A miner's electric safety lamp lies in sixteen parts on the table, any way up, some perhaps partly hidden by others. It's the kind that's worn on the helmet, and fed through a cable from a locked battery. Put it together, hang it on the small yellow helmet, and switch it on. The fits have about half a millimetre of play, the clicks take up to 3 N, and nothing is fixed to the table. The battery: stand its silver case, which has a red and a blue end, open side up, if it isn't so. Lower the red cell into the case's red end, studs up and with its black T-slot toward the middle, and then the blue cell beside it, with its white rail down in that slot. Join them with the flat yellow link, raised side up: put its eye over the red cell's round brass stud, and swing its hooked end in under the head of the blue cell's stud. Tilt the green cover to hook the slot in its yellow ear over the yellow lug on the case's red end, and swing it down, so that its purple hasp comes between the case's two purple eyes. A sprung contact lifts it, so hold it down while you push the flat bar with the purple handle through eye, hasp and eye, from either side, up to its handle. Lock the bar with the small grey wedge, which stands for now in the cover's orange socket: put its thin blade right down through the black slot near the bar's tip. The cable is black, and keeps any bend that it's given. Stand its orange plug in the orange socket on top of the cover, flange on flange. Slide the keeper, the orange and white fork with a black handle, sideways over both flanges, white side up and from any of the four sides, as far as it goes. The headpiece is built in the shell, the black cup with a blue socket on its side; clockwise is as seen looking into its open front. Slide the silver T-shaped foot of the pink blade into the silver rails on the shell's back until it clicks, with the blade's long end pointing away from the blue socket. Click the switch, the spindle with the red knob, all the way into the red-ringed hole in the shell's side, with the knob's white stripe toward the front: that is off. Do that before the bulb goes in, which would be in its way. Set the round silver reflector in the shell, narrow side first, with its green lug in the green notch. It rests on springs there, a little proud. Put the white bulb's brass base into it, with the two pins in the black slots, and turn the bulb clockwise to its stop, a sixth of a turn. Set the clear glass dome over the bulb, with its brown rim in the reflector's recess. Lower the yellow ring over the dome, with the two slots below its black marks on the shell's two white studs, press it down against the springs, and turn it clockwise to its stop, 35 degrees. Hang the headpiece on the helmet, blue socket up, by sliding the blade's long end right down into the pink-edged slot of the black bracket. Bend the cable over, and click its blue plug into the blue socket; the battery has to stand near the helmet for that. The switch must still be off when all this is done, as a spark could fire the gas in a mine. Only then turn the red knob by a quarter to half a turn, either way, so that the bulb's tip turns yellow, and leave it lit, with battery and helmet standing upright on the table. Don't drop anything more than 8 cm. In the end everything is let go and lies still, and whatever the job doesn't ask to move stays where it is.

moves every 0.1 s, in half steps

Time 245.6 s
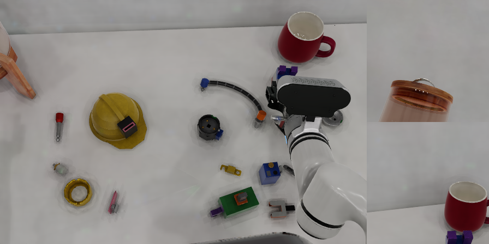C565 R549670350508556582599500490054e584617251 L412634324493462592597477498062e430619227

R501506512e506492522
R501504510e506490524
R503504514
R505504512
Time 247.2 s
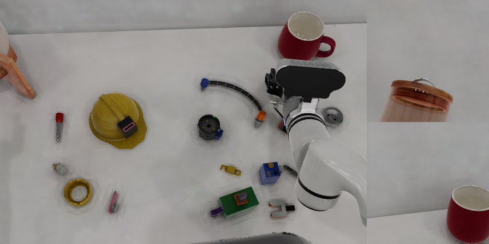C565 R550673359508556582599500490054e584613260 L412634324493462592597477498062e430619227

R501506512
R501508512
R501506510
R499506510
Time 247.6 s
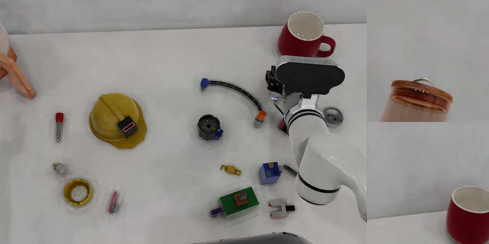C565 R550674362509556582599500490054e583613261 L412634324493462592597477498062e430619227

R499508510
R499508508
R499508510e497492516
R499508512e495492518
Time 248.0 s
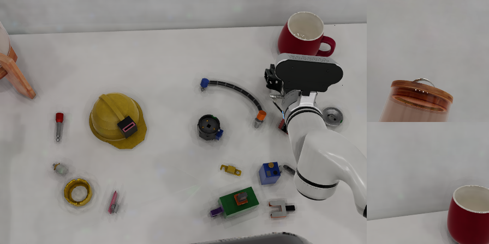C565 R550676364508556582599500489054e582612263 L412634324493462592597477498062e430619227

R501506510
R500504504
hold
R498500500500500500471
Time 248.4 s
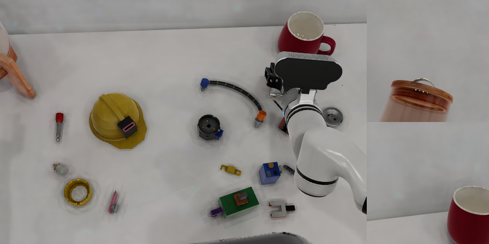C565 R551676365509556582599500490049e582611264 L412634324493462592597477498062e430619227

R498502500500500500471
R498502500500500500481
R498502500500500500489
R500502498500500500489
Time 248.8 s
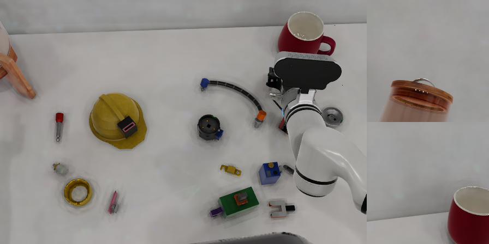C565 R551676365509556582599500490036e582611264 L412634324493462592597477498062e430619225

R500502498500500500489
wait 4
R498474498 L524502496487504491485
R498448498 L546504493475506482485
R482432499500488498490 L555508480466506478491e506484341
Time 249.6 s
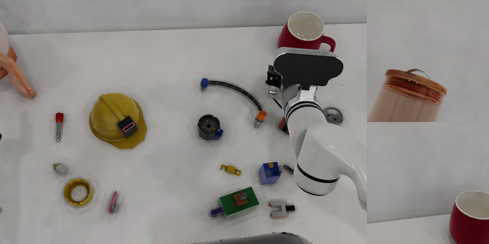C565 R549671363507557582600499492036e584610265 L419634325494472596595470497049e431619212

R467438494498476494490 L556508476462506477500e508474367
R451460488497468492490 L553508478464506479500
R447480486497466492490 L549510480468506480500
R440488480497464492490 L553510484468506478500
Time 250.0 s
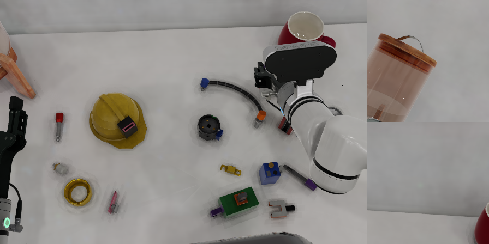C565 R538666359492560579599495514036e591605268 L431635321497497600589455501048e433614192

R440484478501462492490 L553508484468506478500
R438488475504462494490 L555506486468508478500
R440490472504462496490 L555508486468508478500
R439490468506462496490 L557506486468506478500
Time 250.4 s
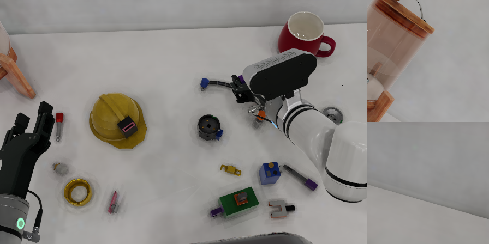C565 R525665353473561575591491541036e595602269 L443637319504520598582443508048e438612185

R441486466508462495490e518494493 L555506486468506478500
R464488481506478498490e509500491 L532500494481504487500
R466492480506480502490 L530514500483504487500
R452492470512470499490 L542532503475504482500
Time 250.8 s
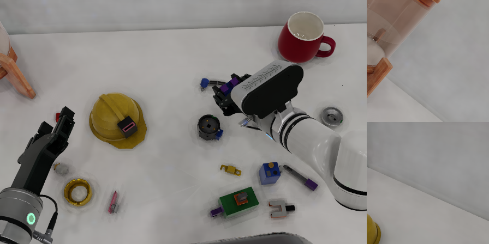C565 R515664346458558570581487558036e597601268 L451641317511536593575436517048e443614187

R466494476508478499490 L535518505483504487500
R470490476510480499490 L535514511483504487500e485518539
R457486467516472501490 L545530515475506482500e470524560
R466490474512480501490 L533516514485508493500
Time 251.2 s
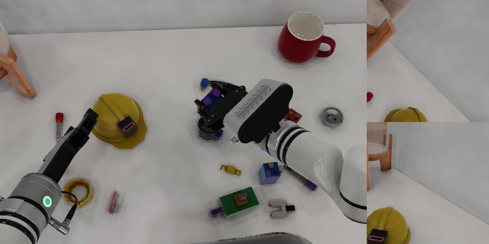C565 R507662340446552566570483570036e599602264 L459646319518548586568431524048e442618196

R470490474514482501490 L537508511483506489500
R459484465520474503490 L549512510473506482500
R452482453524470504490 L569496511472510478500e453514600
R459480457527472506490 L571486505472510478500e437504603
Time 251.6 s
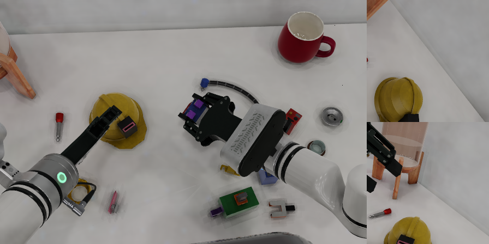C565 R499659332433541562556473578036e598608255 L469648320529560574558427536048e438621211

R463478455527476506490 L562482493473512484500
R467478454529480508490 L565474483471512482500
R473476458529482510490 L566474471472512480500e462482585
R479480457527486510490 L565474463475512482500e457476571
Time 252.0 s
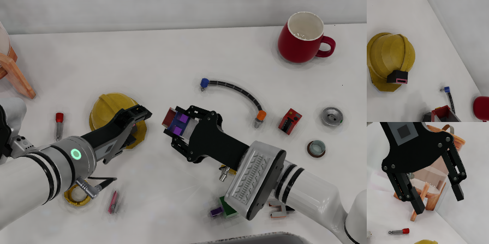C565 R493654323422525558545457579036e590617237 L482643315543569558550428548048e431619228

R486486473519492507490 L532486474483508491500
R488486477517494507490 L530488476485506491500
R492482479523494506490 L534492471481504489500e478482534
R492482477521496508490 L538490473483506489500e472480534
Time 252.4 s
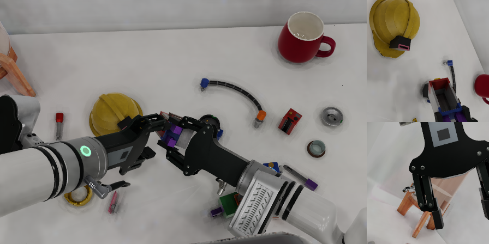C565 R490652318418513556542447574036e581620228 L489641309551572547546431556048e427616236

R496482478521498508490 L515496489494504496500
R501484480521498508490e487502493
R503486482519498507490e496500500
R503492488512498505490 Le478488504
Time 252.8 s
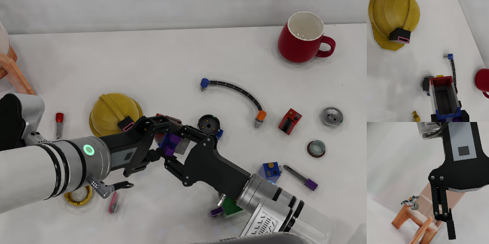C565 R490649313417501556543439566036e577621225 L491641308552572545546431557048e425615238

R503494492512500503490 Le474486504
R503496490514500503490 L496500500
R503494488514500505490e501502512
R503496490514500505490e505502518
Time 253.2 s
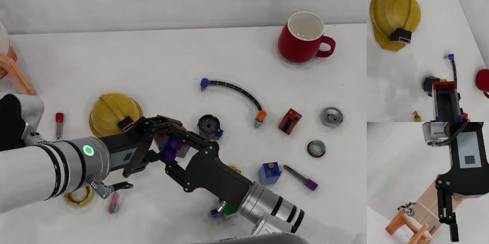C565 R490648311417494555545434560036e575621226 L490641308552573545546432556048e423614238

R503496488514498505490
R504498494508500501490
R500494500 Le488492505
R500496502 Le488492505
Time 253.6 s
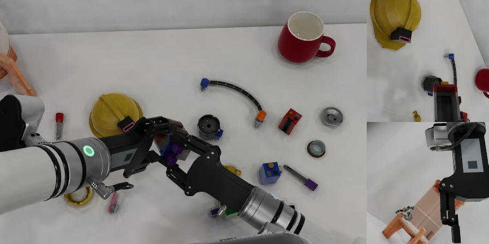C565 R491648309417490555546432557036e575621227 L490641308552572545546432557048e422613238

hold
hold
hold
L491516517
L482532533
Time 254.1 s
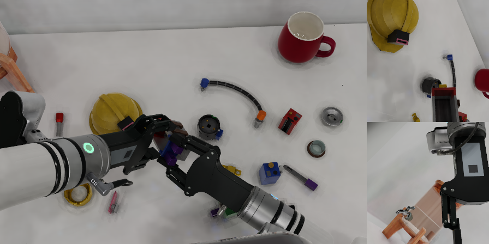C565 R491648309417490555546432557036e575621227 L490643311552572545547431555048e421613238

L473546540
L475544540
L480534530
L490528523
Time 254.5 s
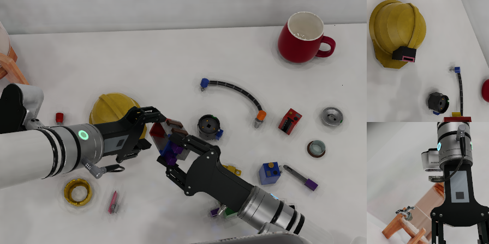C565 R491648309417490555546432557036e575621227 L486650317552572545547432556048e420613237

L498526522
L501522518
L505518514e497496508
L507516510e497496508
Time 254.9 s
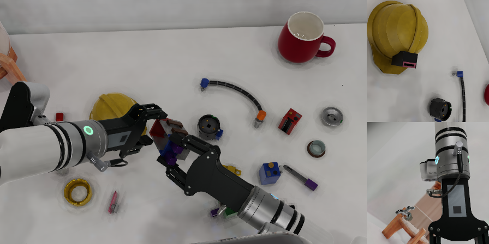C565 R491648309417490555546432557036e575621227 L486654321552572545546431556048e421613238

L505512510
L505510508
L508510505
L508512505
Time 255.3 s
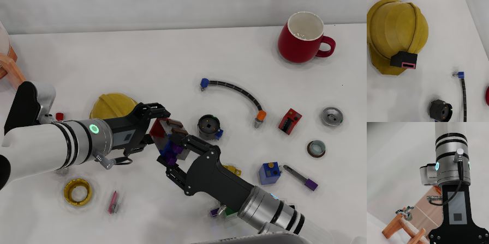C565 R491648309417490555546432557036e575621227 L488656322552572545546432556048e422613239

L507512508
L502508504
Le492494503
L500502500500500500476e492494503
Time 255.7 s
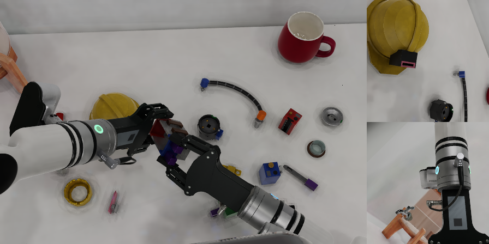C565 R491648309417490555546432557036e575621227 L489658322552572545546431556044e422612240

L496500502500500500476
L498500502500500500485
L498500502500500500489
L498500502500500500489
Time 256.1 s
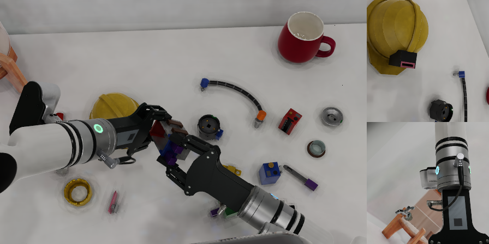C565 R491648309417490555546431557036e575621227 L489657323552572545546431556036e422612240

L498500500500500500489
hold
hold
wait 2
R500500500500500502516
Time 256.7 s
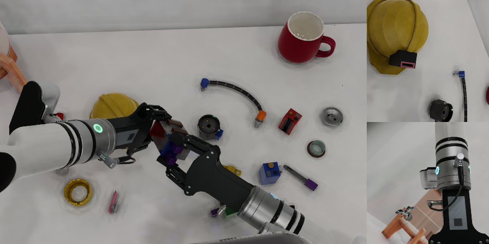C565 R491648309417490555546431557037e575621227 L488657323552572545546431556036e421612240

R500500500500500502516
R500500502500500500513
hold
hold
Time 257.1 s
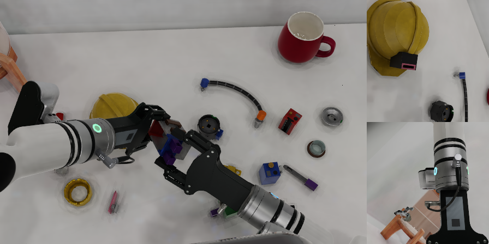C565 R491647310417489555546432556051e575622228 L488658323552572545546432556036e421612240

hold
hold
R522518500
R544534501
R565532507498502498500
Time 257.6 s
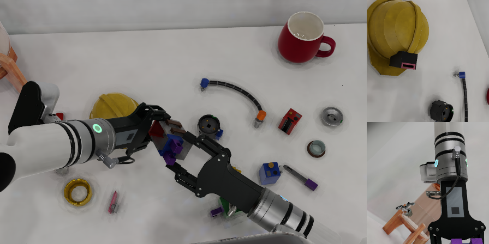C565 R495651310417489555546431556051e575622230 L488658323552572545546432556036e421612240

R569516509498502496500
R553506508e541490509
R553500510498502496500e546486505
R563494511496500494500
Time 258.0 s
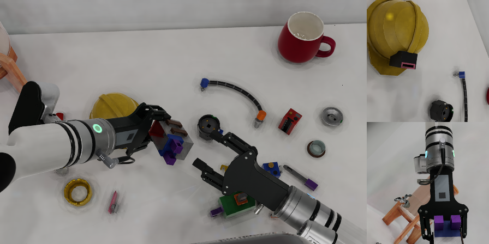C565 R508652311417492556545432558051e584619232 L488658323552572545546431556036e421612240

R573490515498502494500
R573492511498504494500 L504504498504510502490
R573488513498504494500 L508506495508518505490
R571488513497504492500 L504510496509520507490
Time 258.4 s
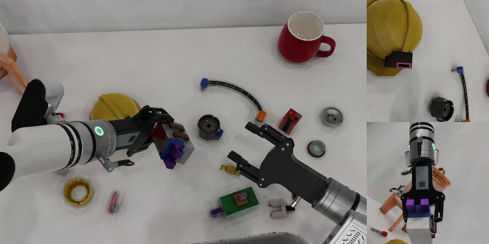C565 R522650314418497557544432558051e593615230 L490658322555572543553430549036e420611240

R571490515495504490500 L506508498511522507490e481486507
R575492514495506490500 L506508498511522507490
R573490515495506492500 L506508498511520507490
R571492515493506490500 L506508498511520507490
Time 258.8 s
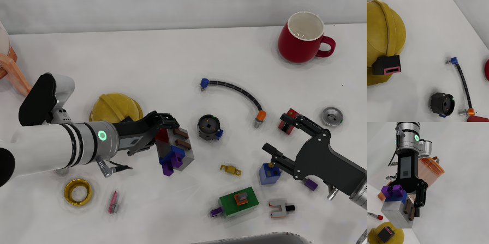C565 R536648317420504560542432560051e602610229 L492660321558571540563430533036e418609242

R573492517493506488500 L508508495511522507490
R573494515493506488500 L506508498510522505490
R573500517489508483500 L508510495513526507490
R574504521484512475500 L510512493515530509490
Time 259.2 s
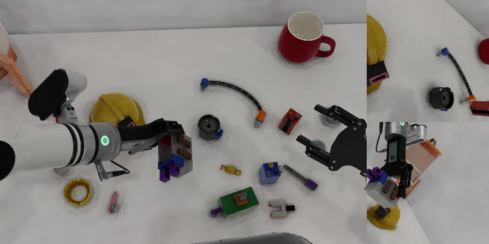C565 R550648321424516563538433563051e609603227 L494662319562570535571431513036e417608244

R547502511491508483500 L506506496508518505490
R494518500491508483500 L504506498508518505490
R454536499484512477500 L508510495515528509490
R435528495489508481500 L512512495515530511490
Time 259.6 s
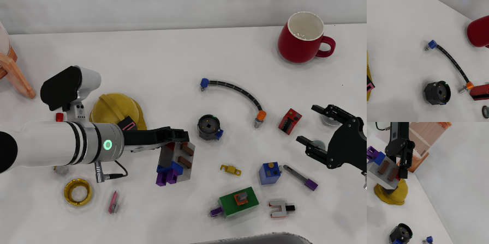C565 R548652322432532566533433567051e613597223 L496663318564571530575435494036e417606246

R437522495493504486500 L512512495515532511490
R464514497496502494500 L512512493517532511490
R486500499 L510512493515532509490
L512512493515532509490
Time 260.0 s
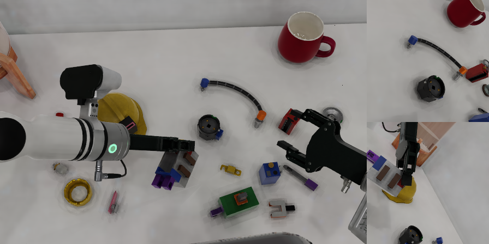C565 R541655321434537566531434568051e614597223 L498666317565572524575443467036e418604250

L512510493515532511490
L513512491515532511490
L514512493515532511490
L514512493515534511490
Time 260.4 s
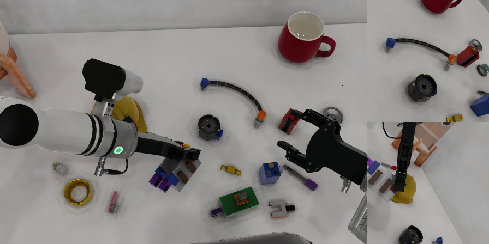C565 R541655321434537566531434568051e613597223 L501668315564575517568454443036e420602255

L514510493515534509490
L514510493515532509490
L513512491515532511490
L513512491517532511490
